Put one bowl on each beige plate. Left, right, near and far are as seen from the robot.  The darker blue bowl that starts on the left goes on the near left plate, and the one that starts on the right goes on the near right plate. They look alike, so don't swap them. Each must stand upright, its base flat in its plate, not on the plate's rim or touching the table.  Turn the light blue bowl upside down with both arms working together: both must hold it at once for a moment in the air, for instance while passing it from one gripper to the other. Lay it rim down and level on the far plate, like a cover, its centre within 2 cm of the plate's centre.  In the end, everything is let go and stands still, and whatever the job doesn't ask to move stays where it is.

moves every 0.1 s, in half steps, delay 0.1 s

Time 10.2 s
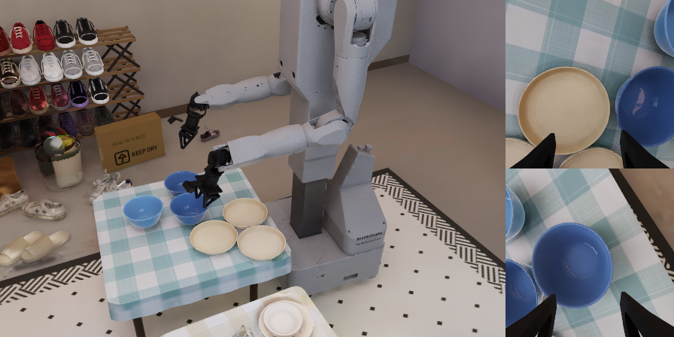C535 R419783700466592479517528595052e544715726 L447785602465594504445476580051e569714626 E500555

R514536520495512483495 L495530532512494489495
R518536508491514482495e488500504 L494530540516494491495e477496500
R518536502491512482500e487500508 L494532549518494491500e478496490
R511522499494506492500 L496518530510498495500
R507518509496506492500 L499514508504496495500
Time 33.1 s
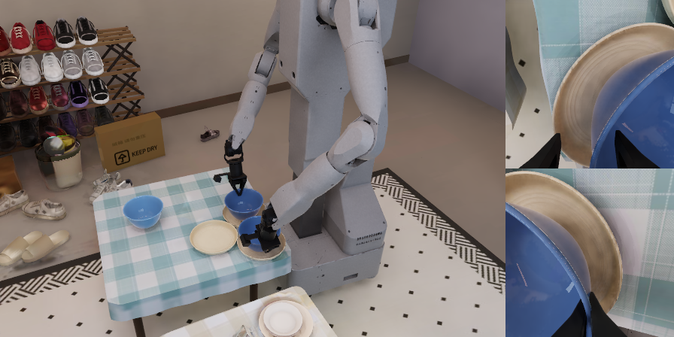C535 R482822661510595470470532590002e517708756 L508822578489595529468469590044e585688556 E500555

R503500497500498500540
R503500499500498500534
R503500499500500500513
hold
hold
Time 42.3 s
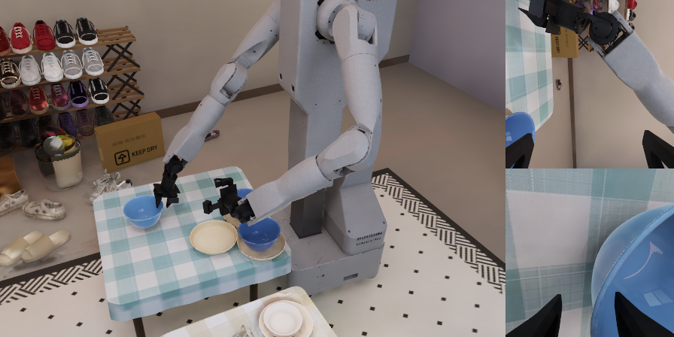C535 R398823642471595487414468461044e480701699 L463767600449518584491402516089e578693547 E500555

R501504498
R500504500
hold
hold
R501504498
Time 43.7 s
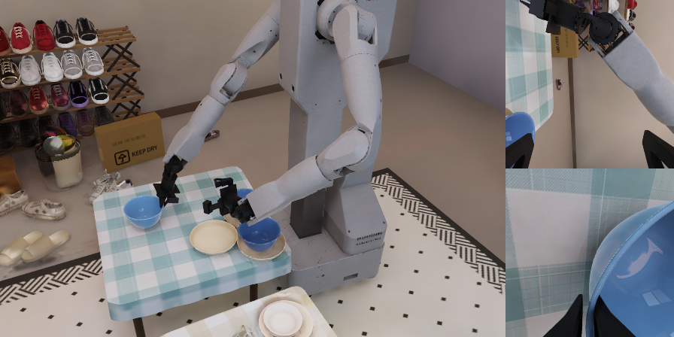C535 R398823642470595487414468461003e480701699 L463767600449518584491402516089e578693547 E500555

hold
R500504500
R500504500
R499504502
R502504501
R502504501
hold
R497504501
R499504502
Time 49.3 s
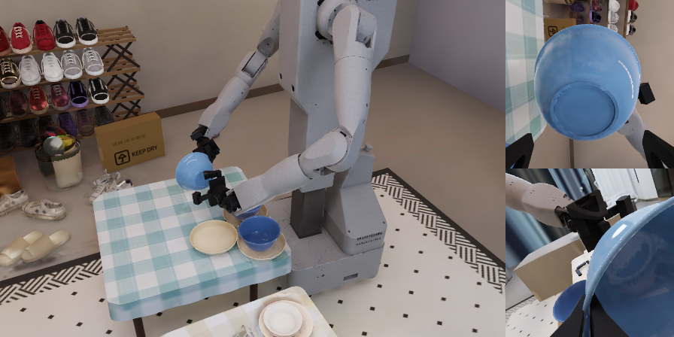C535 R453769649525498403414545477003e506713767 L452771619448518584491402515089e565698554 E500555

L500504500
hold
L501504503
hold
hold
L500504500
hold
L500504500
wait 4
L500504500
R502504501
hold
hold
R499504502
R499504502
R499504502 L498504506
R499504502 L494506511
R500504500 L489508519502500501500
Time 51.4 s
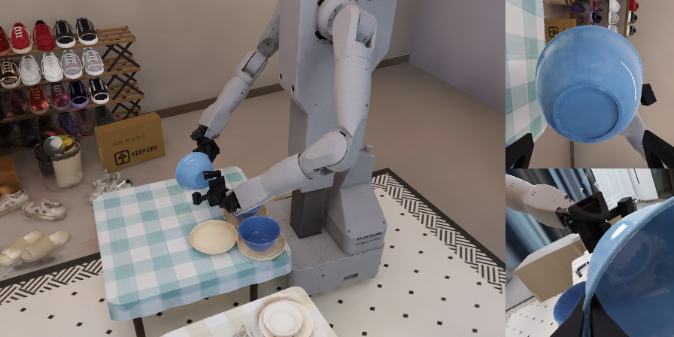C535 R454768648525498403414545477003e506713767 L451772619448518584491402515089e565698554 E500555

R500504500 L485508524
R500504500 L488506517
R500504500 L488506515
R500504500 L489508513
R500504500 L490508511
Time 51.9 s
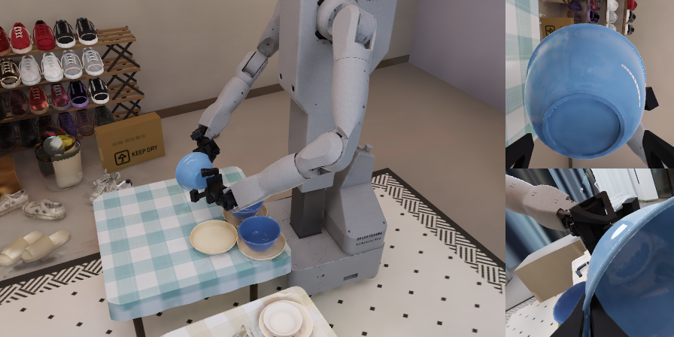C535 R454768648525498403414545477003e506713767 L448772624448517584491401514089e562700557 E500555

R500504500 L492508510
L492506512
R500504500 L492508512
R500504500 L492506510
R500504500 L493506508
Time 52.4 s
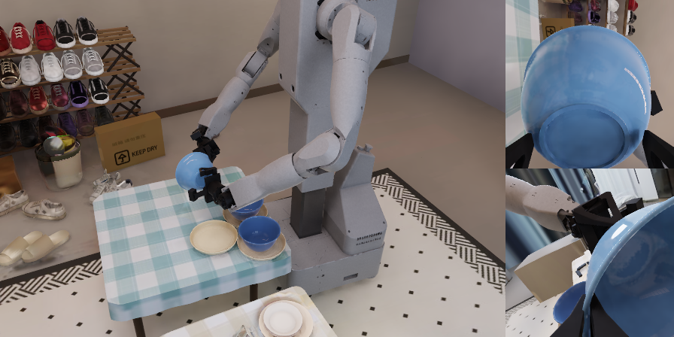C535 R454768648525498403414545477003e506713767 L447773627448517584491401514089e561701558 E500555

R500504500 L497506503502500501492
R500504500 L500506500502500501492
R500504500 L500506500500500500495
R502504501
R502504501 L502504501
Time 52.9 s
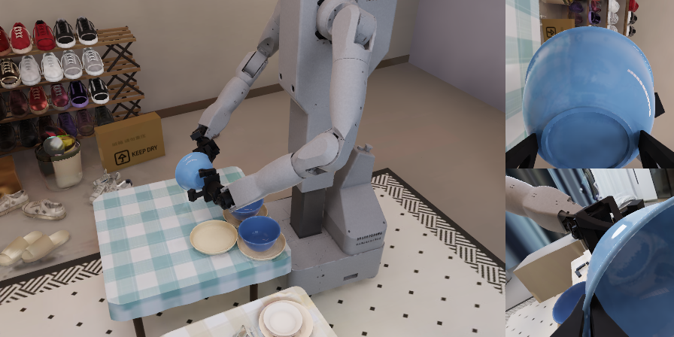C535 R453768648525498403414545477003e506713767 L446774627448517584491401514081e560701559 E500555

R500504500
R500504500 L500504500500500500491
R500504500 L500504500500500500491
R502504501 L500504500500500500494
R503504499
R503504499
R502504501
L499504502500500500460
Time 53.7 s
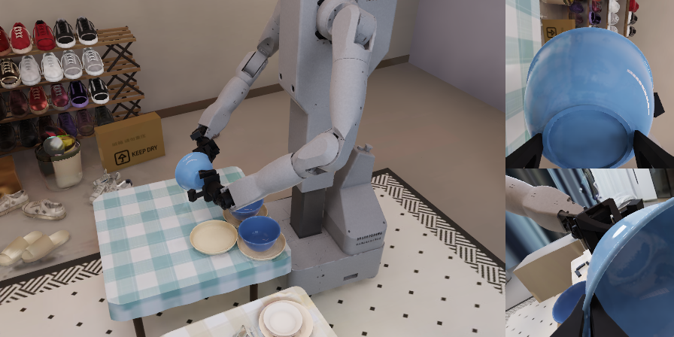C535 R453769648525498403414545477003e506713767 L446774627448517584491401514073e560701559 E500555

L499504502500500500460
L501504503500500500460
L501504503500500500460
L499504502500500500460
L501502503
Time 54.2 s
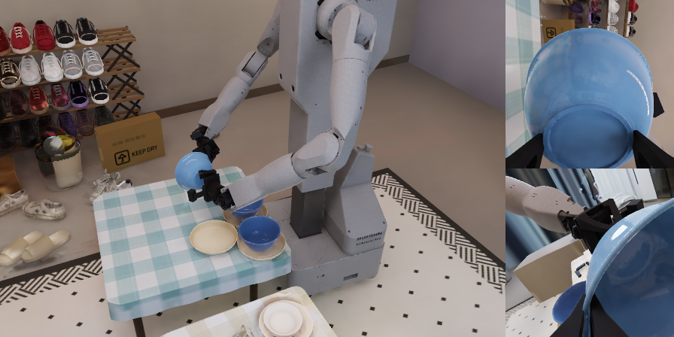C535 R453768649525498403414545477003e506713767 L446774627448517583491401514072e560701559 E500555

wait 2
R501504498
R501504498
hold
R498504499
R498504499
R501504498
R501504498 L500504500
R500504500
R500504500 L500504500
R500504500 L498504499
R500504500 L500504500
R500504500 L500504500
R500504500 L500504500
L500504500
L500504500
R500504500 L500504500
L500504500
R500504500 L500504500
L500504500
L500504500
R500504500 L500504500
L500504500
L498504499
L500504500
R500504500500500500540 L500504500
R500504500500500500540 L500504500
R500504500500500500533
R499508504500500500513 L499504496
R497508503 L501504496
R497506501 L499504496
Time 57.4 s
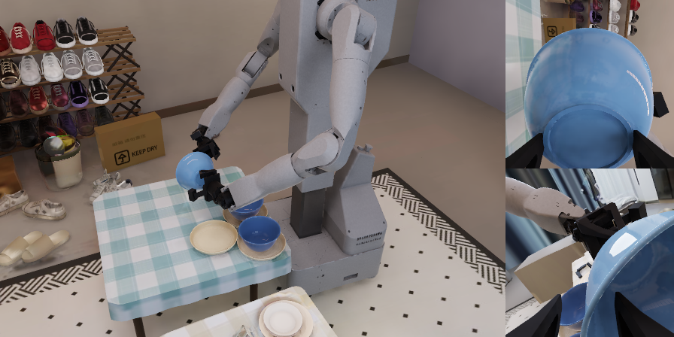C535 R454768648525497403414545476044e506713767 L447774628448518584490402515072e560702559 E500555

R499504502 L499504496
L499504497
R499504502 L499504497
R497504501
R495504513
R493504525
R486506546 L501506498498502499490
R479508565 L501506496494502498490
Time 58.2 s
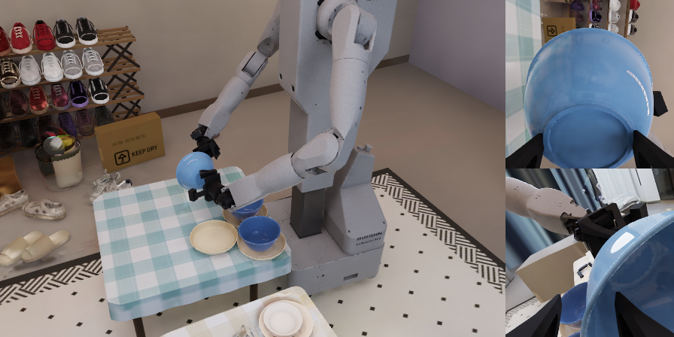C535 R453767651526496404414544475044e506712768 L447774628448517584490402515072e560701559 E500555

R480512569 L503510492487504495490
R483512566 L504512489479506493490
R489508549 L502512482473508493490
R494506536 L503516473467510491490
R496506528 L503516473465510490490
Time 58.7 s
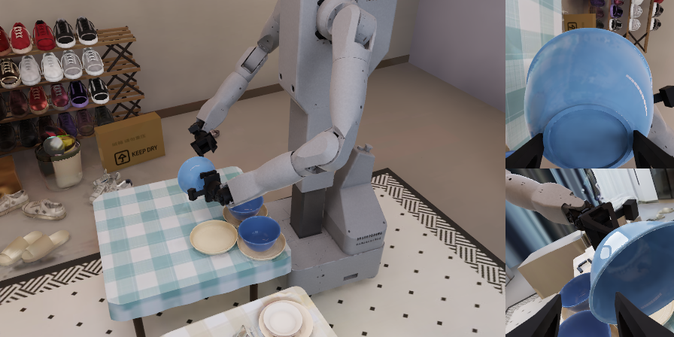C535 R450768664525497403414545476044e506710774 L448779625454537581485407534072e559698556 E500555

R496506524 L503514478465510490490
R495506526 L505514480466510488490
R493506527 L505514480464510487490
R495506528 L503512480466510488490
R495506528 L503512480466510488490
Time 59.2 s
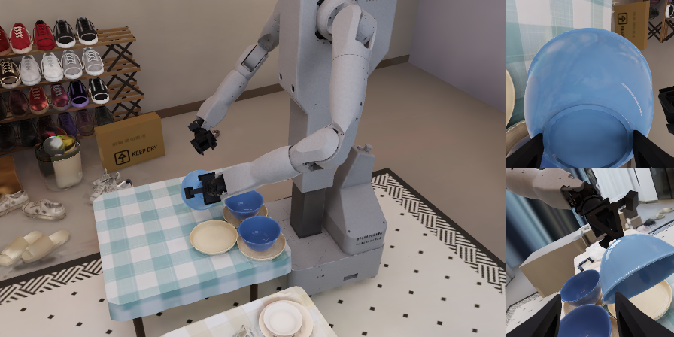C535 R449768669526497403414545476044e506709776 L449783620464562569479422559072e557694552 E500555

R495506528 L503514478466510488490
R495506528 L503514480465512490490
R495506528e510504508 L503514480465512490490
R495506528e510504508 L501516479464510487490
R497510527 L503516480464510487490
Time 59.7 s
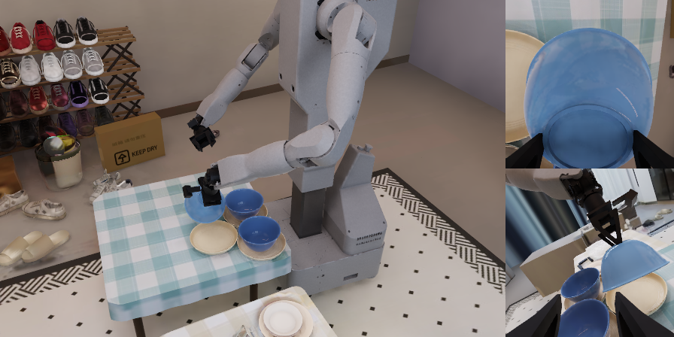C535 R446768675525497403413544476044e506708779 L452788610479587545477451584072e552690550 E500555

R502510524 L500514487468512489490
R500508525 L500512489468512489490e458490506
R496508528 L501514485466510488490e453488507
R492506529 L495512479465510490490
R493504527 L493512478465510490490
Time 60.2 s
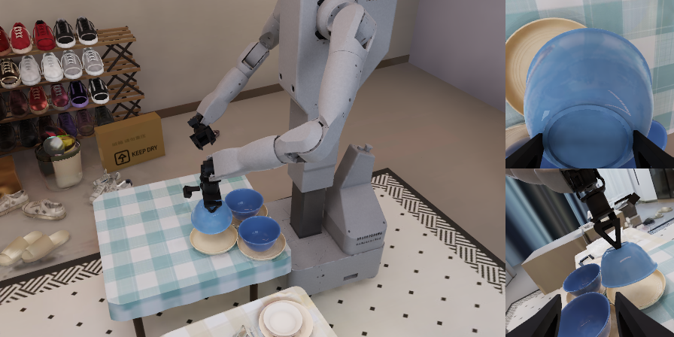C535 R447769680526497403414545476044e507707780 L455793606493598519481480596072e544689552 E500555

R494504523 L494522481469508491490
R495506520 L497530490475508493490
R497506514 L501526496485506495490e466494512
R499504508 L501524496491504497490e470492507
R498504506 L490516492
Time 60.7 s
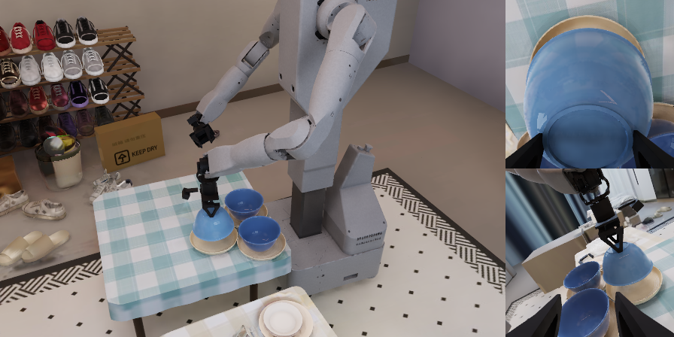C535 R446769684525497403414545476044e507706782 L458799606502600503487498599072e537689557 E500555

R498504506 L479510488495500502490
R499504504 L489514490
R499504504 L496516494494502500490
R499504504 L499516496
R499504504 L499518502
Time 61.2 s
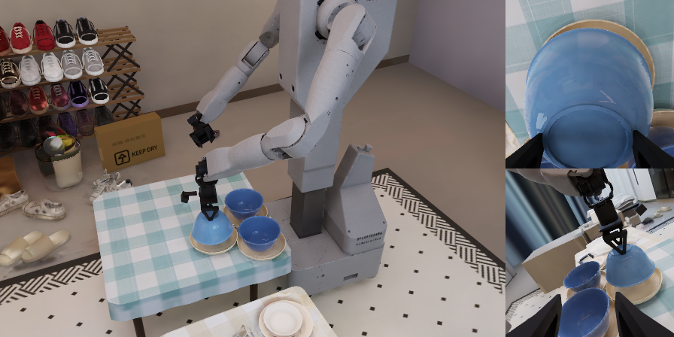C535 R446769684525497403414545476044e507706782 L454801602500600500486500599072e535689558 E500555

R499504504 L500518500
L501514496
L503510497
L501506496
L501506496
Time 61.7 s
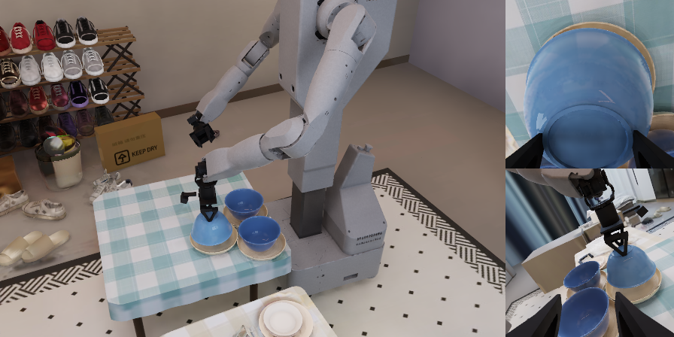C535 R446769685525497403414545476044e507706782 L453802603500600500486500599072e534690559 E500555

L501506498
L501504498
L500504500
L500504500
L500504500
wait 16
L502514505
L505522510
L508532513499500502490
L511536517
L511534512
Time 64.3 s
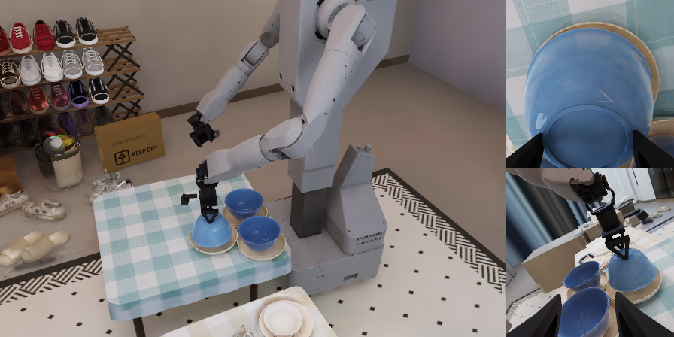C535 R446769685525497403414545476044e507706782 L454807604499600498486501599072e534692561 E500555

L506522506
L501516503e509518512
L497516501e509518512
L499520502
L507522505
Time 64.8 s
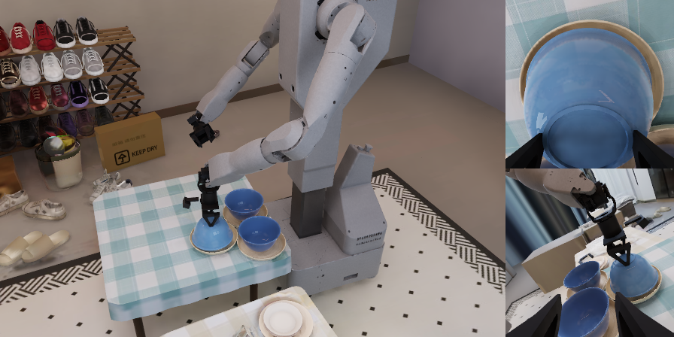C535 R446769685525497403414545476044e507706782 L454811604498600498485502599072e535695564 E500555

L505514504
L506514502
L502514501
L502512501
L501506503
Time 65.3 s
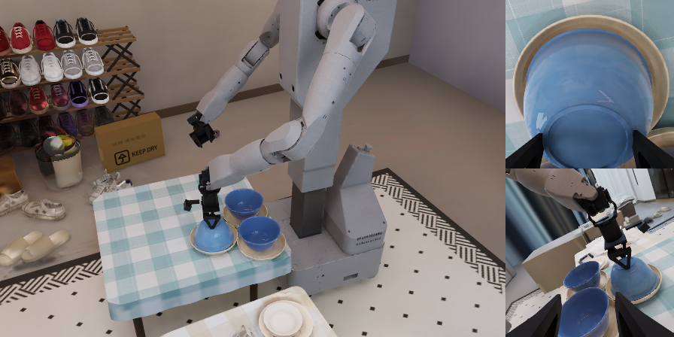C535 R446769685525497403414545476044e507706782 L455813604498600498486502599072e535696565 E500555

L501504503500500500517
L501504503500500500517
L504504501500500500516
L504504501
L502504501
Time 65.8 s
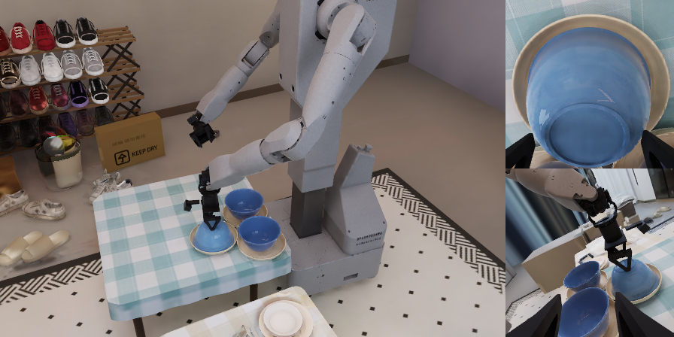C535 R446769685525497403414545476044e507706782 L455814605499600498486502599087e534696565 E500555

L501504503
L502504501
L503504499
L502504501
L500504500
L498504499
hold
L500504500
L501504498
L500504500
hold
hold
hold
L500504500
L501504498
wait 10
L499504502
hold
L500494500
L500484500
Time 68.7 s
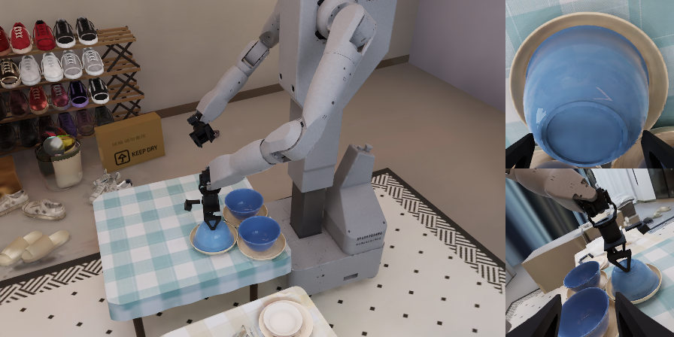C535 R446769685525497403414545476044e507706782 L456813605499600498486502599087e535695565 E500555

L499460502
L498442499
L495422490
L491408488
L494414494
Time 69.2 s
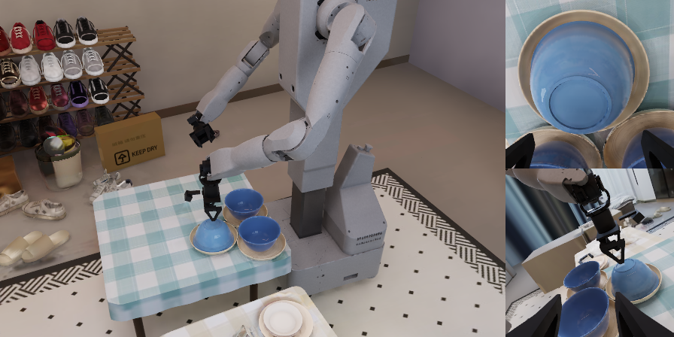C535 R446769685525497403414545476044e507706782 L456799607499600498486501599087e537691559 E500555

L495426496
L499450496e493466470
L499466497e487470476
L494482494
L491492497
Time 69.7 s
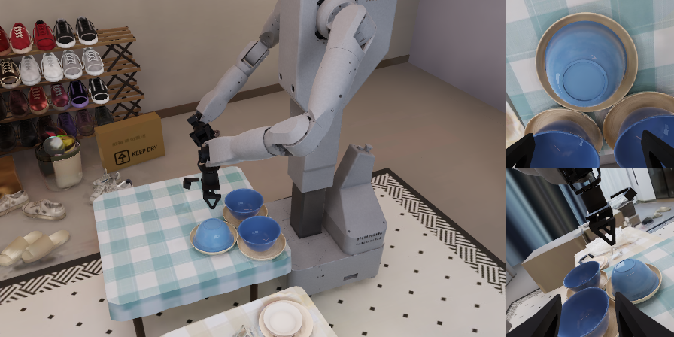C535 R446769685525497403414545476044e507706782 L456787607499600499487501599087e537684553 E500555

hold
hold
hold
hold
hold
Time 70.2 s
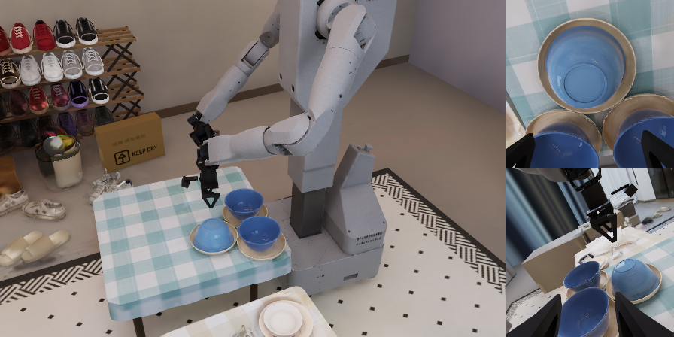C535 R446769685525497403414545476044e507706782 L455786606498600499487501599087e536684552 E500555

hold
hold
hold
hold
hold
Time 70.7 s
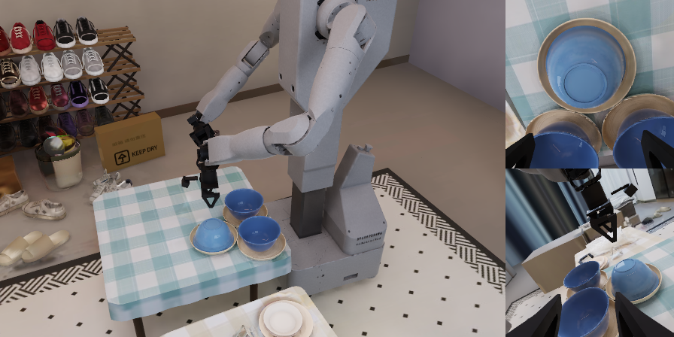C535 R446769685525497403414545476044e507706782 L455786606498600499487501599087e536684552 E500555

hold
hold
hold
hold
hold
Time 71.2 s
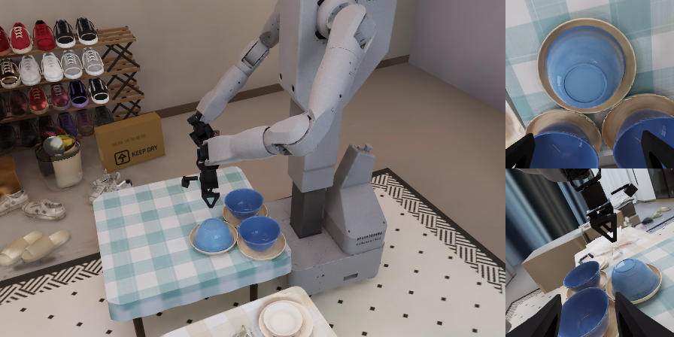C535 R446769685525497403414545476044e507706782 L455786606498600499487501599087e536684552 E500555

hold
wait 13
R501504498
done
